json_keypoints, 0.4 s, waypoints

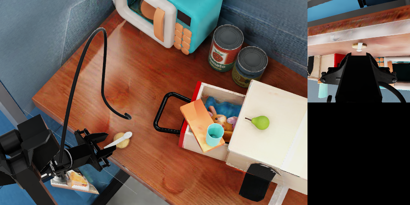R 190 134 43, 79 -23 -56, 28 96 0, 26. Camera 28 -131 915, 32 26 -91, 63 -77 0
{"arm": {"points": [95.1, 161.6, 111.1, 183.7, 111.8, 43.3, 196.8, 156.3, 43.5]}}

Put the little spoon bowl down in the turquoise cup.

{"arm": {"points": [95.7, 160.9, 89.5, 184.2, 111.2, 21.6, 197.1, 155.0, 21.8]}}
